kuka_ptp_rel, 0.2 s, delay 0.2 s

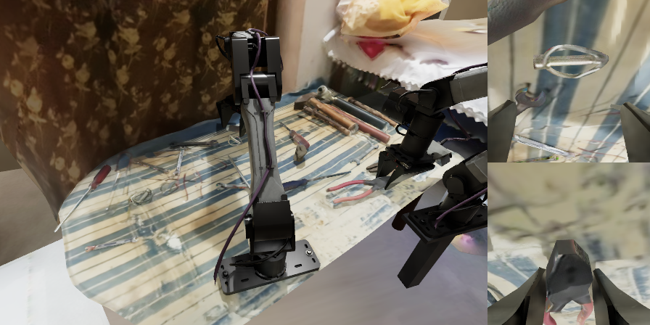R joints 16 64 30 -55 -5 106, 133 -142 23, -2 9 -100, -100 0 2, 32. L joints -9 140 130 -80 0 52, 447 183 54, -2 0 -100, -88 -48 2, 75. Camera -286 367 523, 75 -22 -63, -28 -96 0

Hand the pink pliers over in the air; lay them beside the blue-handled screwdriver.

R: PTP_REL {A1 -0.33, A2 -0.05, A3 0.00, A4 -0.06, A5 -0.23, A6 -0.16}
R: GRIP(0.0)
L: GRIP(75.6)
